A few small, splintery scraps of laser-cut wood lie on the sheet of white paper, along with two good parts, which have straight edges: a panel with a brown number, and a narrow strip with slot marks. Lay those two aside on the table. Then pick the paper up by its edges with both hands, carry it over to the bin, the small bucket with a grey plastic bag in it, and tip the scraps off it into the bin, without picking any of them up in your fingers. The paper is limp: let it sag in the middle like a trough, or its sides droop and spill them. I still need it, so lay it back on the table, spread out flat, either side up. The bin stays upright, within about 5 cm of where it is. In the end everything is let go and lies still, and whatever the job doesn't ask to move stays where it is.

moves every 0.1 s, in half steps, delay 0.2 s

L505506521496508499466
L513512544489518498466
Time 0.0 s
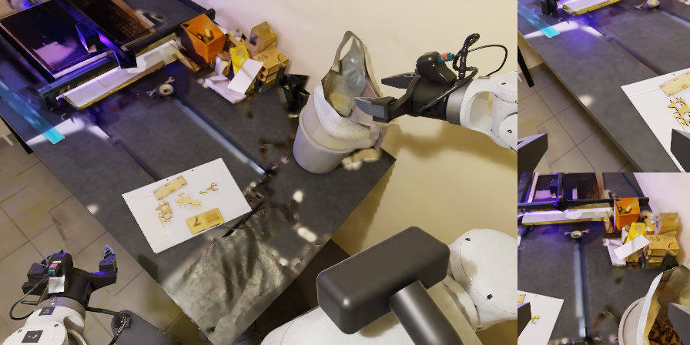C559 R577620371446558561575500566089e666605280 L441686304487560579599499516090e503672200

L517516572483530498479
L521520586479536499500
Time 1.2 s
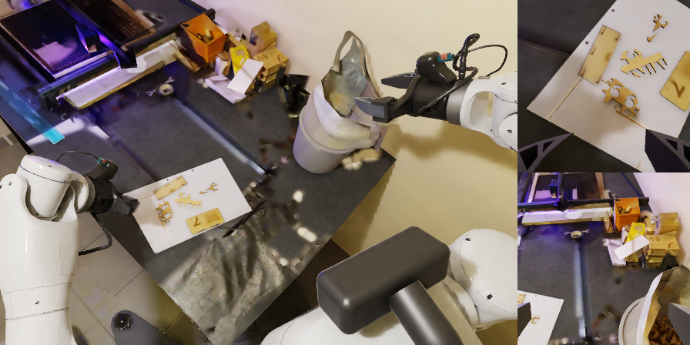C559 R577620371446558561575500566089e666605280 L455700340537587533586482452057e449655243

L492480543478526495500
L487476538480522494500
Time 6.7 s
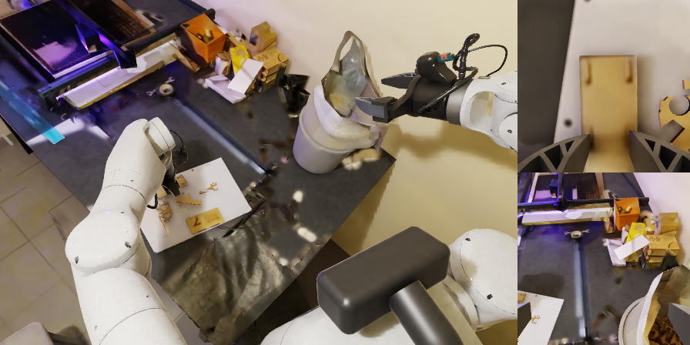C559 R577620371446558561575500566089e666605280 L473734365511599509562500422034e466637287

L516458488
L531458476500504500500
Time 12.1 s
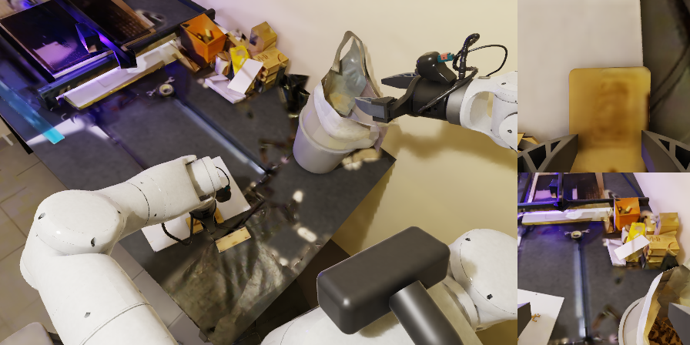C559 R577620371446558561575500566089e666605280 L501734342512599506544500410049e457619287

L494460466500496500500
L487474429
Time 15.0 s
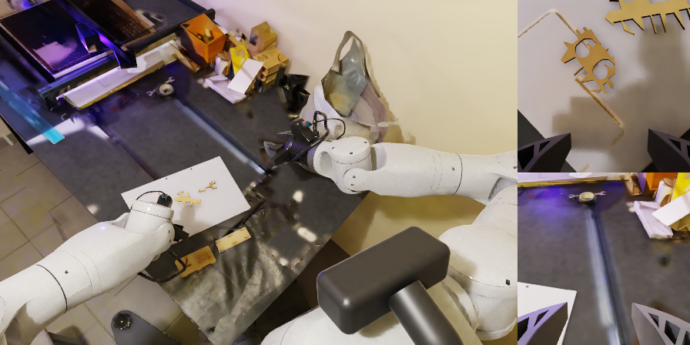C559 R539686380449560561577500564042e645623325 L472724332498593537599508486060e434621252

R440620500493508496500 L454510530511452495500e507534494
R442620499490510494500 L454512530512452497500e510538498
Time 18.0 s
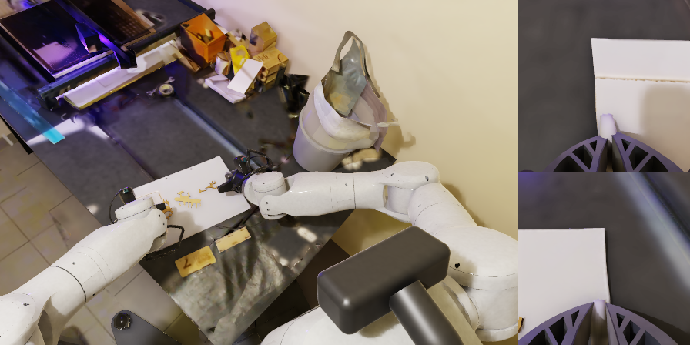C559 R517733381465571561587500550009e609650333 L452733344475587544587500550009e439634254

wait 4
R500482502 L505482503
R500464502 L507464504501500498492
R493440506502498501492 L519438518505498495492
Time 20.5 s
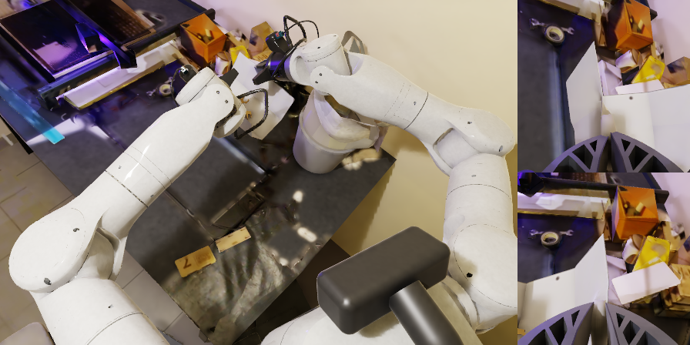C559 R529658423457566562572484567009e623617342 L500657397499568573563443553009e457628284

R578402559506498501492e522442491 L582402550514496488492
R585404556506498499492e524440488 L585398545516496490492
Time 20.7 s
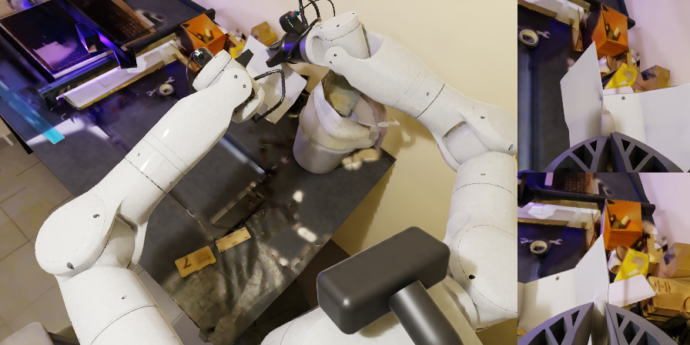C559 R535648429456565562570482569009e625612341 L508648403500564577559438552009e463626289

R589402553508498498492 L588400541515496492492
R595406545506500499492 L596404532513498493492
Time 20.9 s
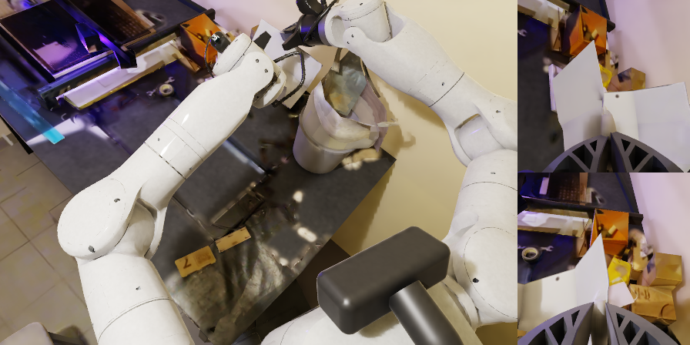C559 R542639434454564562569481570009e627607340 L516639407501560580556433550009e470623294

R597410536504500499492 L597404528513498493492e586462533
R603416527504500501492 L603412518513498493492e591462528
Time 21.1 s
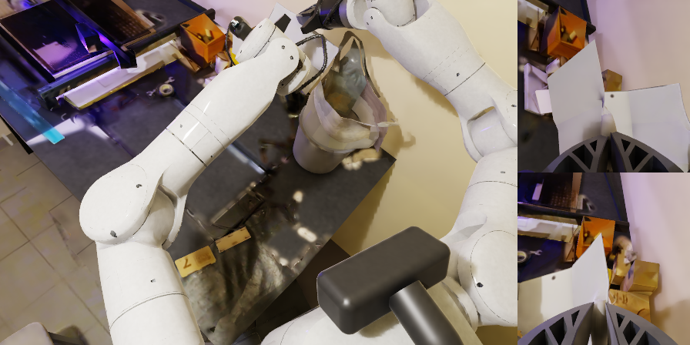C559 R551630439454563562567479571009e629602339 L525630411501557582553430547009e477619298

R610420521506500501492 L612420512511498493492
R606434512 L605434502509500496492
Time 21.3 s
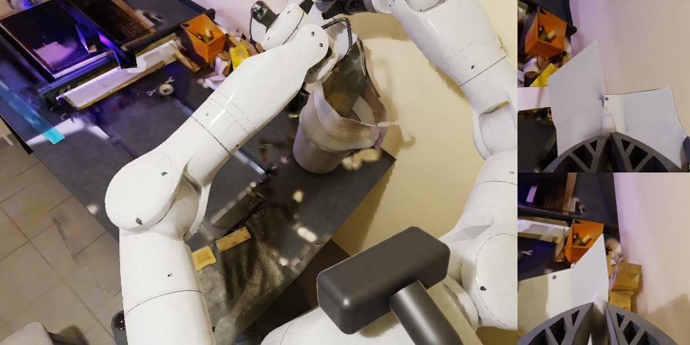C559 R560621442453563562566478572009e631599337 L534621414502553585551426545009e485615301

R597446501504502501492 L598444495507500496492
R575466494 L572464493
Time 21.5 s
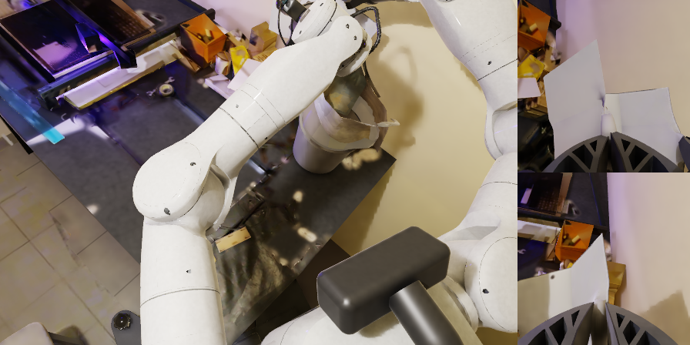C559 R570614443453562563566477572009e634596335 L545614415502550587549424543009e494611303

R558478494 L553474491504500499492
R528490497e513490487 L524488496
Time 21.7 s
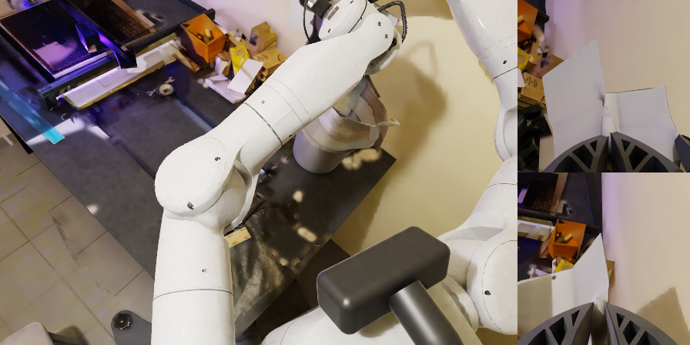C559 R579610443453561564566476572009e637595333 L554610414503548588548422541009e500608304

R513492501e506490492 L506494499
R504496501 L496498501
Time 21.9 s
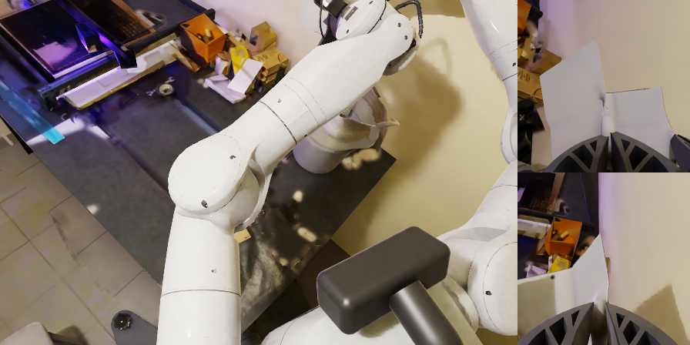C559 R584608442453560564566476571009e639595331 L560607413503547588547422540009e504606304

R502496501 L496498501
R502496501 L496498501
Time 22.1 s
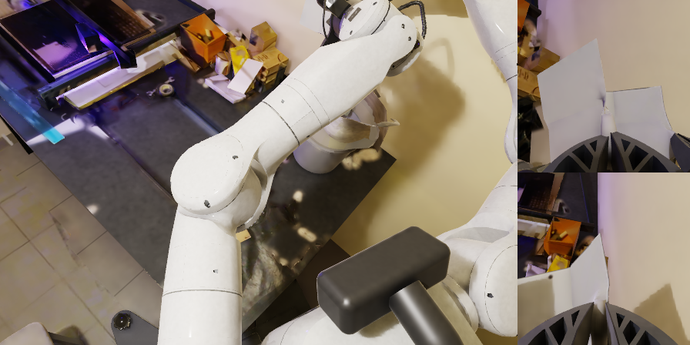C559 R584608442453561564566476571009e639594331 L560607413503547588547422540009e504606304

R502496501 L496498501
R500496502 L496498501
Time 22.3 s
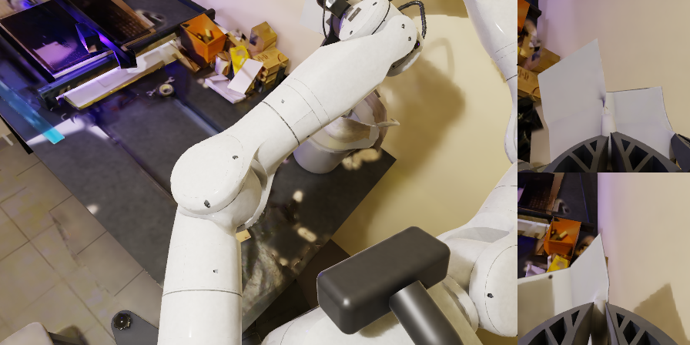C559 R584608442453561564566476571009e639594331 L559607413503547588547422540009e504606304

hold
hold
hold
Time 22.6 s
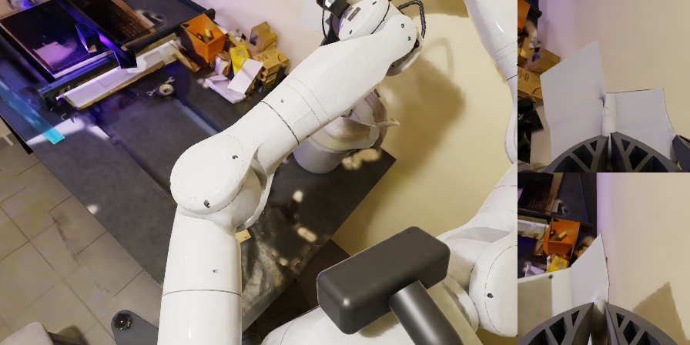C559 R584608442453560564566476571009e639594331 L559607413503547588547422540009e504606304

hold
R495496497507500511492 L494496499508502508492
R488494495513500520492 L487494497516502517492
R486504485516500523492 L481500490521502520492
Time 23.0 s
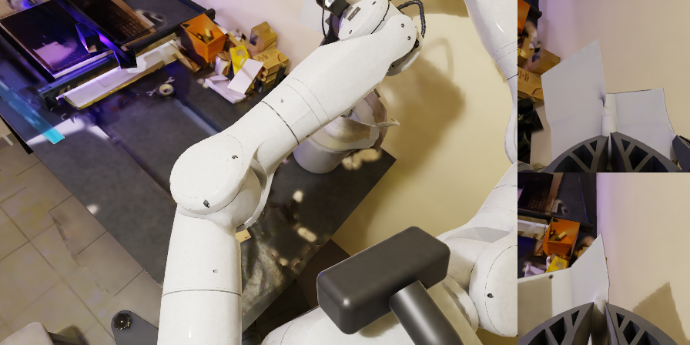C559 R584607442452559565567476571009e640594331 L559607413502546589548422539009e504606304

R482506478518500524492 L480504484522504522492
R494508477518500524492 L490508484522504522492
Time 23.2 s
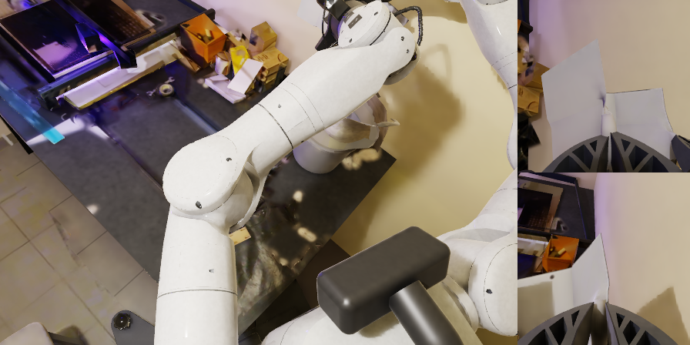C559 R583606442448551569569477569009e643597328 L557605412500539592554422533009e501607304

R506508480518500524492 L501508485524504521492
R522512478516502525492 L518512479524504521492e481502498
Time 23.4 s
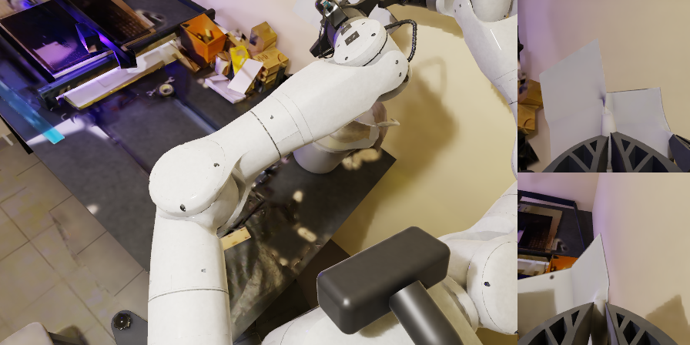C559 R581606440444541572571479567009e647601325 L555605411498531595560424526009e496610304

R528514473516500525492 L525514477522504522492e489498498
R538518468518500524492 L534510471523504525492
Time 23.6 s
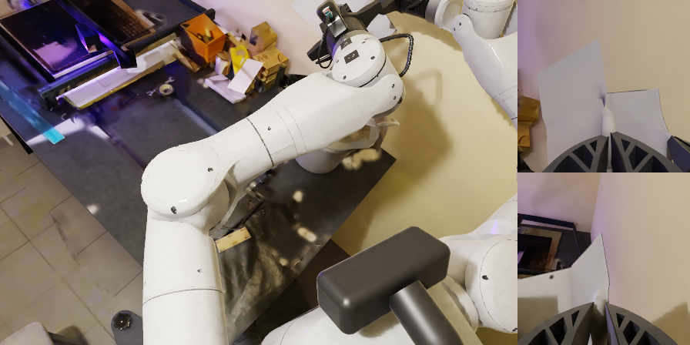C559 R581606438441530575573480566009e651605320 L556606409497523597566427519009e494611303

R543522465518500524492 L538510468524504523492
R545526463516500525492 L543514465524506523492
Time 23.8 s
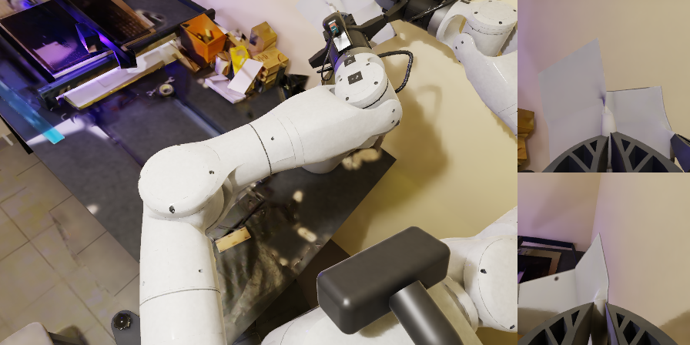C559 R584606435438518576574483565009e655607315 L559607407497514599572431512009e493611303

R545526463516502525492 L545516463522506523492
R544530461516502523492 L545520463522506523492
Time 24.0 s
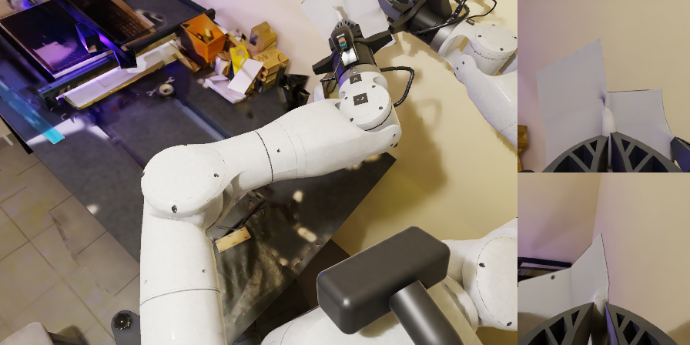C559 R588607432436506577576485564009e658610309 L562607404497505600577437506009e493611303

R542532461518500522492 L545522463524506523492
R535532467515498519492 L538522468519506518492
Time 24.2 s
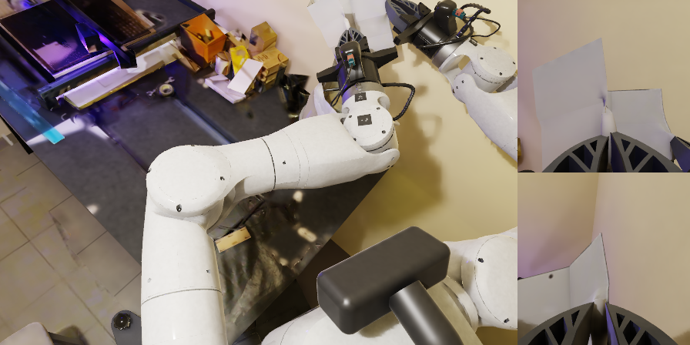C559 R593608428437495577577488562009e661611304 L566609400498496600582443499009e494611303

R527532475510500514492 L533520476514504515492e512520499
R515520486504500507492 L518510488508502508492e508520500
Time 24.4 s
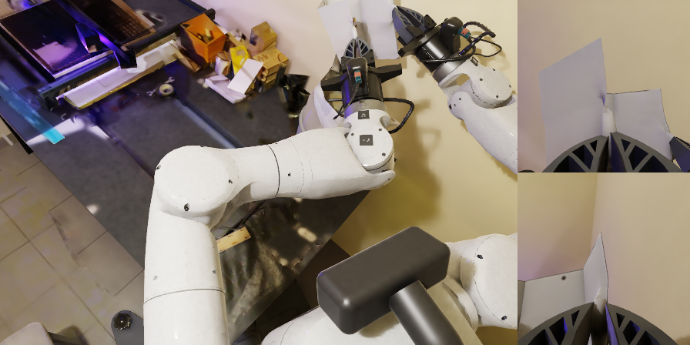C559 R596610424437484576578489562009e662612300 L570611397501488599586450493009e495611303

R505514495 L507514496
R500504498 L500504500
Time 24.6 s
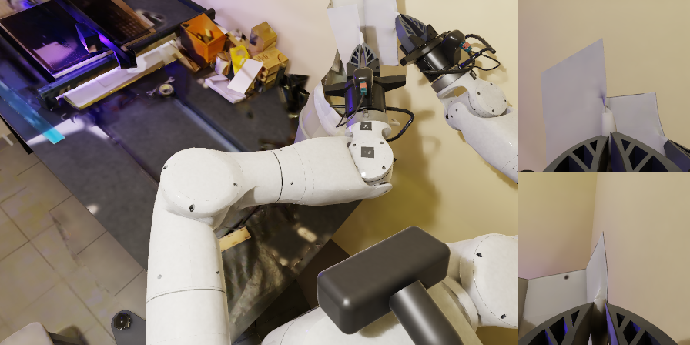C559 R599612422438479576578491561009e663613298 L573612394503483598588454490009e496613303

R502504500
hold
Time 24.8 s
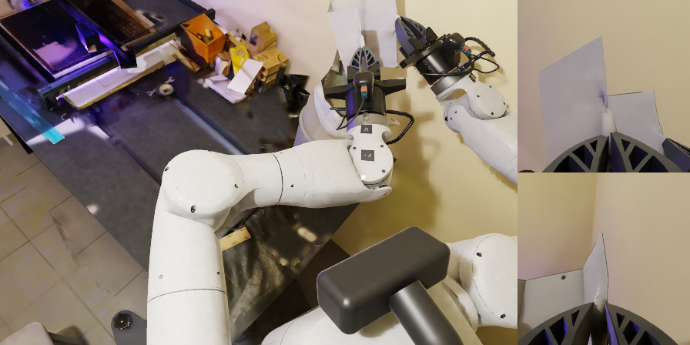C559 R599613422438478576578491562009e663613298 L573612394503483598589455489009e497613303

hold
hold
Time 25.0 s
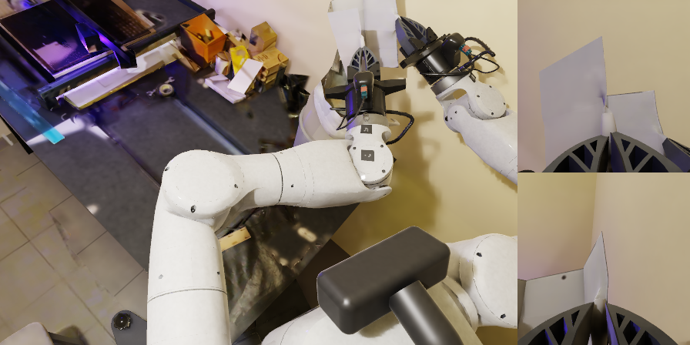C559 R599613422438479576578491562009e663613298 L573612394503483598588455489009e497614303

hold
hold
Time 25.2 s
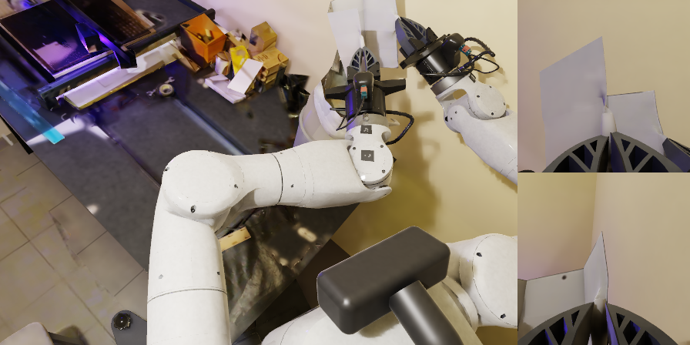C559 R599613422438479576578491562009e663613298 L573613394503483598588455489009e497614303

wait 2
R487490499490500492492 L486490501488496493492
R473480500482500484492 L470480503476494487492
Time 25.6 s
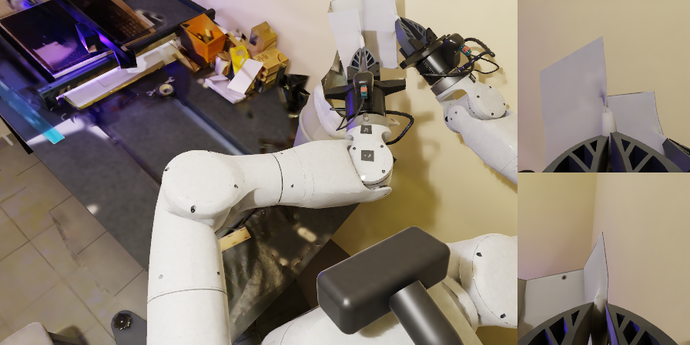C559 R599613422438479575578491562009e663613298 L573613394503483598588455489009e497614303

R467458498483500481492 L466468502475494483492
R467460498481500482492 L465468500475492483492
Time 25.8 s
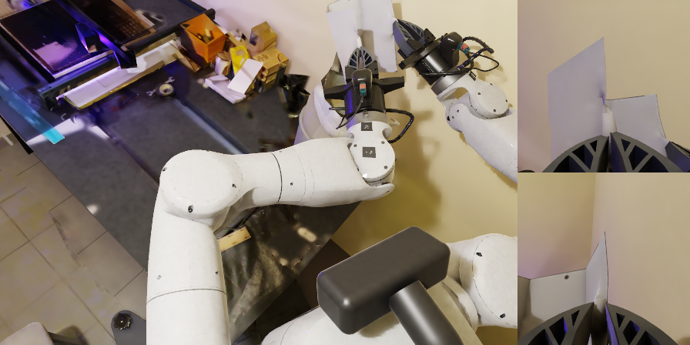C559 R598614422437487577578492562009e663613298 L571612394501489599587452494009e496613303

R479470497491500490492 L481478498486496491492
R489478496 L498486499
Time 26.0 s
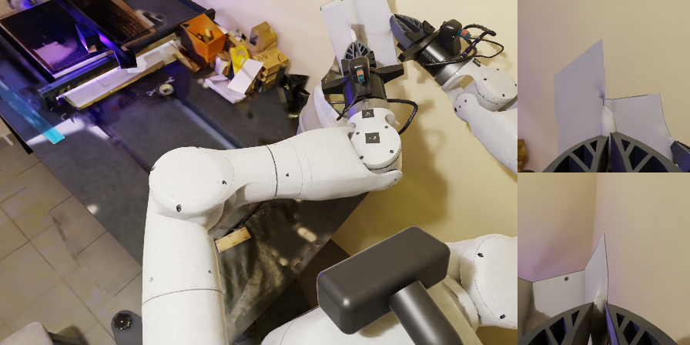C559 R595612422437498578577492563009e663613298 L567610395498499600585447502009e494611303

R498494500 Le500508500
R498494500
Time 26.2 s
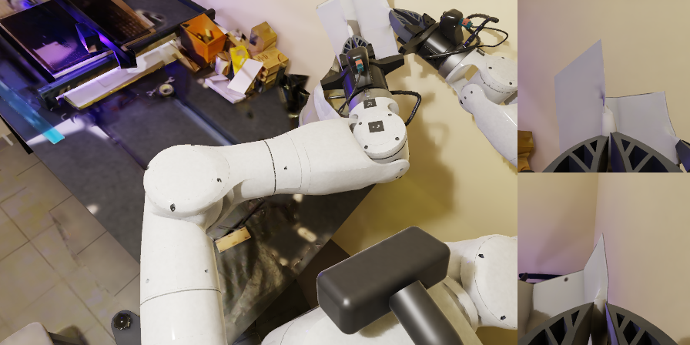C559 R593609422437501577577491563009e663612298 L565608395497503600583445505009e493611303

R500494500
R500494500
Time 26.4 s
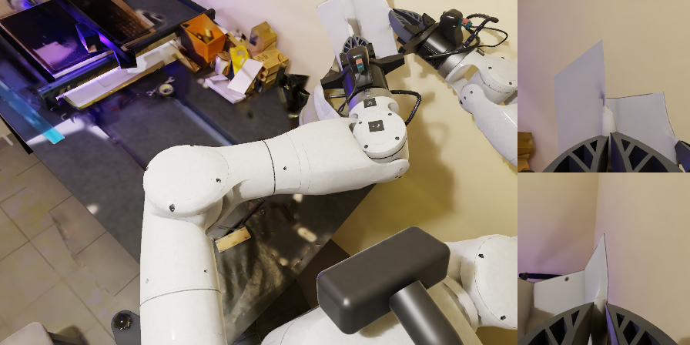C559 R593609422437501577577491563009e663612298 L565608395497503600583445504009e493611303

R498496500
hold
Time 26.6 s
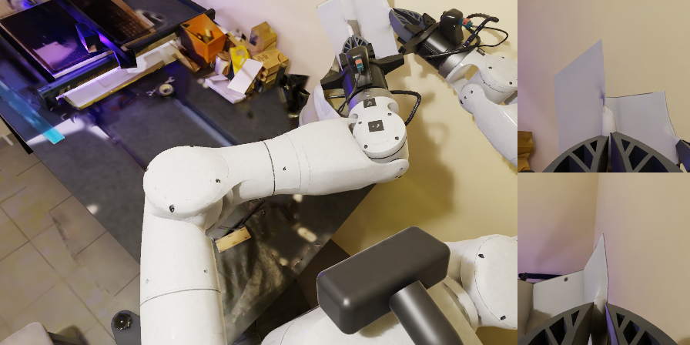C559 R593609422437501578577491563009e663612298 L565608395497503600583445505009e493611303

hold
hold
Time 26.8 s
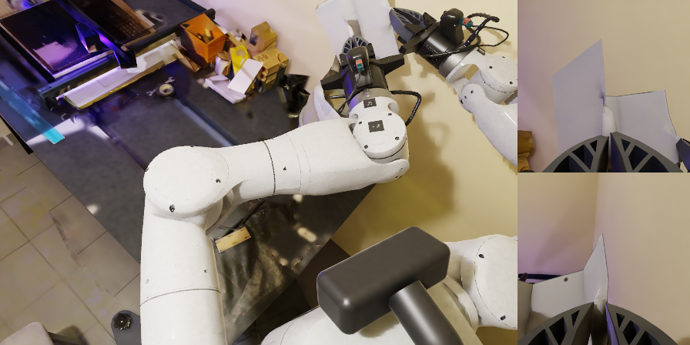C559 R593609422437501578577490563009e663612298 L566608395497503600583445505009e493611303

hold
hold
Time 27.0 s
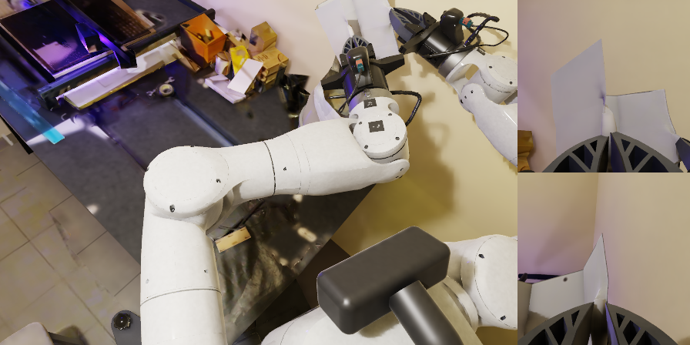C559 R593609422437501578577490563009e663612298 L566608395497503600583445504009e493611303

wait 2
R511500495506500507492 L502500493509502510492
R521502493511502512492 L507502488517506519492
R533514490512506516492 L510506483523508529492
